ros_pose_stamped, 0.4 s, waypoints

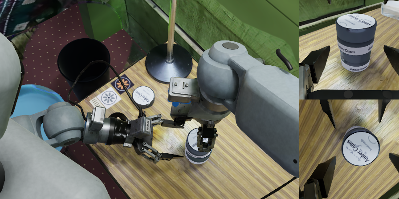R 359 -165 131, 0 0 -100, 89 45 0, 77. L 336 -125 77, 49 -83 -27, -86 -51 0, 77. Camera 22 -237 960, 37 25 -89, 55 -83 0
right_pose: {position: {x: 0.3588, y: -0.1651, z: 0.1309}, orientation: {x: 0.522, y: 0.853, z: 0.000, w: 0.002}}
right_gripper: {position: 0.0768}
left_pose: {position: {x: 0.3359, y: -0.1253, z: 0.0774}, orientation: {x: 0.692, y: -0.395, z: 0.524, w: 0.301}}
left_gripper: {position: 0.0772}

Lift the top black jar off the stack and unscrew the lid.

right_pose: {position: {x: 0.3561, y: -0.1635, z: 0.0958}, orientation: {x: 0.521, y: 0.853, z: 0.000, w: 0.001}}
right_gripper: {position: 0.0781}
left_pose: {position: {x: 0.3580, y: -0.1630, z: 0.0635}, orientation: {x: 0.692, y: -0.395, z: 0.524, w: 0.301}}
left_gripper: {position: 0.0782}
